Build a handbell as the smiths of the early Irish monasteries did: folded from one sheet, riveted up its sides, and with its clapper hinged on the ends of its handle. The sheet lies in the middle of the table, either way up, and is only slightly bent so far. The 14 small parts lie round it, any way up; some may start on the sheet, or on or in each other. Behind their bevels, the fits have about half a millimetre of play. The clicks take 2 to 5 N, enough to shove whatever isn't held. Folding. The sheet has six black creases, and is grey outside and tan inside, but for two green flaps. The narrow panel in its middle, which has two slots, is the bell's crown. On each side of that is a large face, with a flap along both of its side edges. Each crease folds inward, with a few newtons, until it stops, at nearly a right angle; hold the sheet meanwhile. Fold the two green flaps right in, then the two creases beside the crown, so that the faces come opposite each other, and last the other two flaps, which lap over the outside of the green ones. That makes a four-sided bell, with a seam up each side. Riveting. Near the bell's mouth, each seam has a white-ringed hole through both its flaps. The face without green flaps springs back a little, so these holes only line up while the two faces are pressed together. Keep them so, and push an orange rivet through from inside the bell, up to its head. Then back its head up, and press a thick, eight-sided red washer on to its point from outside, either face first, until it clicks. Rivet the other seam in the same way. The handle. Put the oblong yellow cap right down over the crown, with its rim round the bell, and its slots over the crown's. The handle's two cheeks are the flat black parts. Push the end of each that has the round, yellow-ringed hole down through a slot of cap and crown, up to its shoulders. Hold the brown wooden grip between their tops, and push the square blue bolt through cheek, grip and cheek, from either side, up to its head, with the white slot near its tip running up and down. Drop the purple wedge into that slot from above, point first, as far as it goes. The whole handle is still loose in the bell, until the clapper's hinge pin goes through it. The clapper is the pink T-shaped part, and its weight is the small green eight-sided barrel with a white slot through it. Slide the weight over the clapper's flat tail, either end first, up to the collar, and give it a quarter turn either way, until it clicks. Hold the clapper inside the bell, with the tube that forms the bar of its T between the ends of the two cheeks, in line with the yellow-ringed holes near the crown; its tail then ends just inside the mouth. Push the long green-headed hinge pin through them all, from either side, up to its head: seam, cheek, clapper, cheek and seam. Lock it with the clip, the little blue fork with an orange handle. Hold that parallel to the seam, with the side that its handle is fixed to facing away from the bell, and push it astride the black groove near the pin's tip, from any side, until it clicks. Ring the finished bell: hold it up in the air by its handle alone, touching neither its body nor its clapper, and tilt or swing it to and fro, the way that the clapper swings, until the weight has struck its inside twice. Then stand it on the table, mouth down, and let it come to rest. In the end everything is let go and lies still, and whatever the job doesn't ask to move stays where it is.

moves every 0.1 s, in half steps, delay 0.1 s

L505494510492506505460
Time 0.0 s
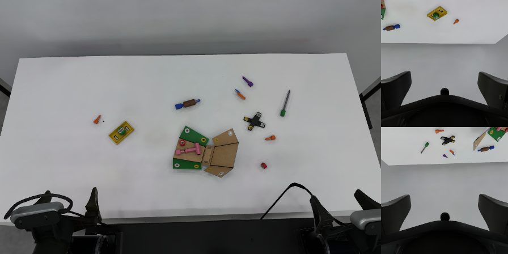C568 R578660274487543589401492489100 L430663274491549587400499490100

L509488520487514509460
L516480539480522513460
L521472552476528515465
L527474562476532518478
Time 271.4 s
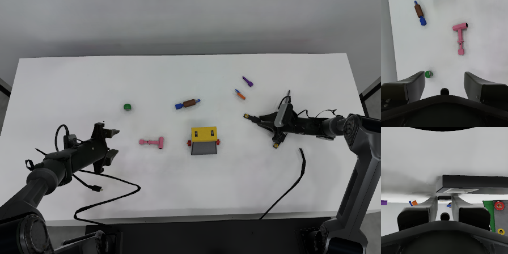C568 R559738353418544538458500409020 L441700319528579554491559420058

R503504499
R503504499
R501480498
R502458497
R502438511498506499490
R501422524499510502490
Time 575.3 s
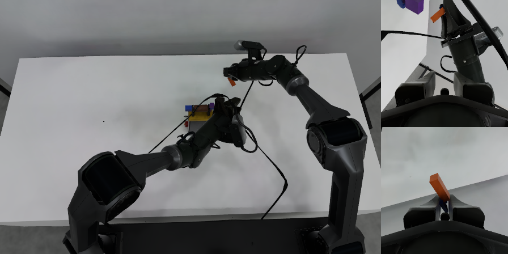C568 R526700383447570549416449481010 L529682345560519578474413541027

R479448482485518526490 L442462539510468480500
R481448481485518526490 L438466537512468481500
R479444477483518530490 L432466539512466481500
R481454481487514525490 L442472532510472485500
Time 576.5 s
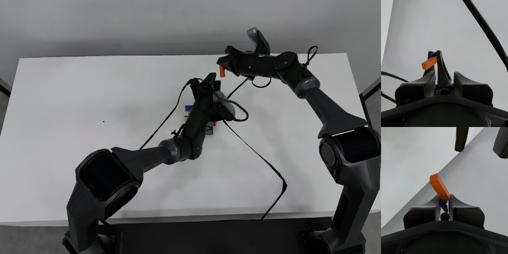C568 R520679378437557553442420517010 L514672358535505593451416523027

R491476485492504512490 L491500506504496498500
R491476485492502512490 L491500506
R491476485492502512490 L495498504
R491476485492502512490
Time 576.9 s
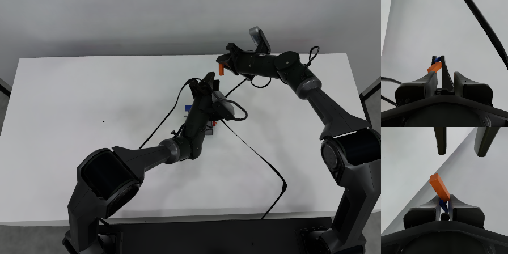C568 R519677378436556553446418521010 L513673358534503594450416521027

R491478485495502508490
R493484486496500507490
R494490487
R495492490
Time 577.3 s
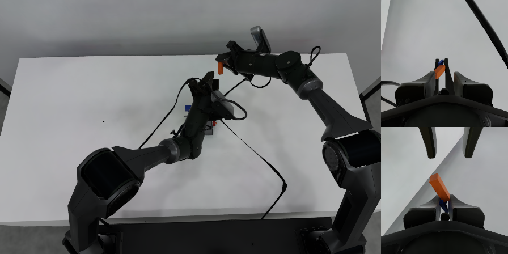C568 R518675377435554553450417524010 L513672359534503594450416520027

R495492490
R497492491
R497492491
R497496493
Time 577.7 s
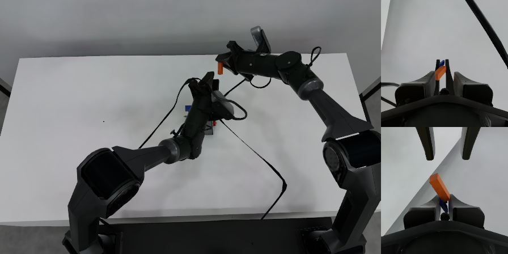C568 R518674376435554553451417524010 L513672359534503594450416520027

R498498496
hold
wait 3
R497472498497500505490
R493446496494502510490
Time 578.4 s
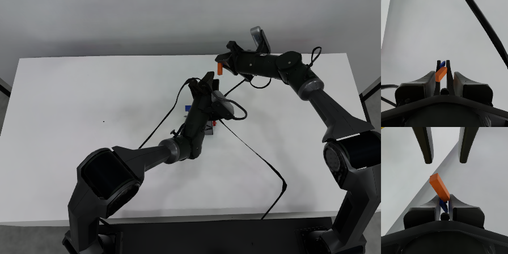C568 R518674376434554552451416525010 L513672359534503594450416520027

R487430491486502522490
R483428486482502529490
R479438482476502534490
R474444481471502538490
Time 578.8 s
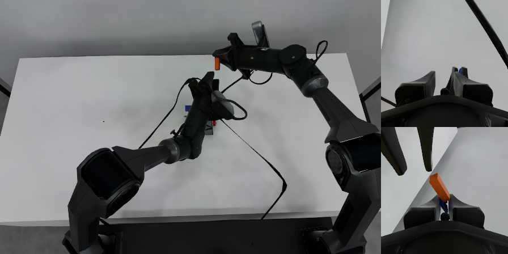C568 R515664373428550548462414533010 L513672359534503594450416520027

R476442482470502540490
R479440482470500540490
R481438481472498539490
R483434482472498539490
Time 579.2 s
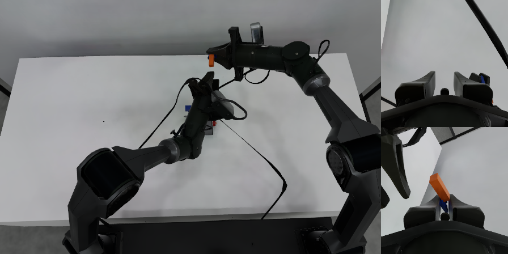C568 R509657369418542540481415549010 L513672359534503594450416520027

R487430482471498541490
R489428484471496541490
R492428483472494539490
R495426482473494538490
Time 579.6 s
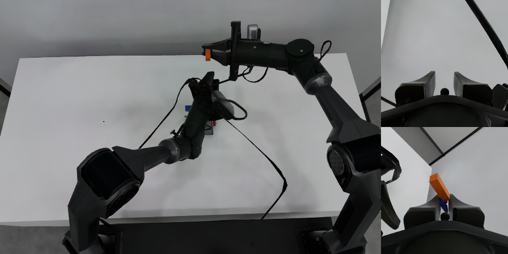C568 R506647365410529532498423563010 L513672359534503594450416520027

R498438484477494533490
R500446488482494529490
R505462496491498518490
R506476502496500509490
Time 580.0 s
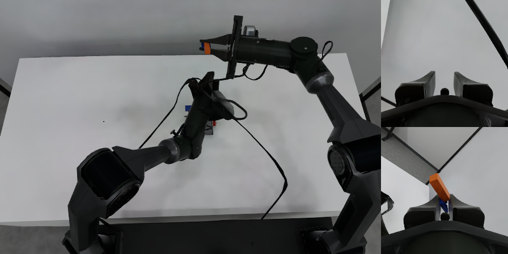C568 R504639361405517525508432573010 L513672359534503594450416520027

R508486505
R508490505
R508490505
R508490505
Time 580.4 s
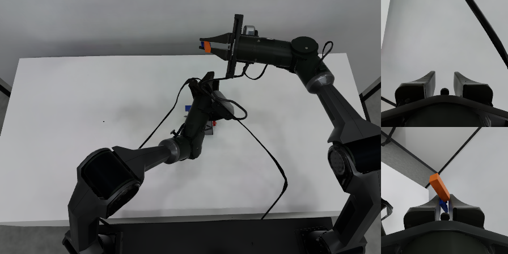C568 R504637361404515525509434574010 L513672359534503594450416520027

R507492504
R505494503
hold
hold
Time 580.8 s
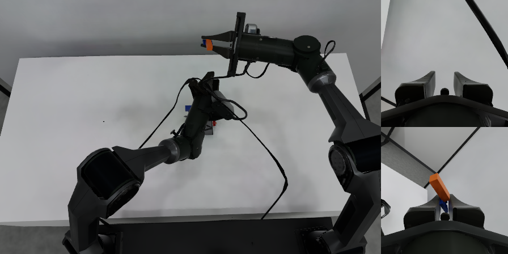C568 R505636362404514526510433574010 L513672359534503594450416520027

hold
hold
R509518497498500492490 L499478483495500504500
R520534494497500482490 L499454464490502508500
R520536494497500482490 L498456466490502508500
